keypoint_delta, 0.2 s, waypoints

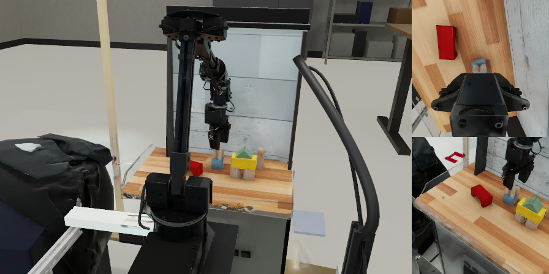R 38 374 844, 1 100 2, 44 -2 90, 45. Camera 451, 0 39 92, 100 -1 0

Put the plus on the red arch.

R498508501504500501498501494
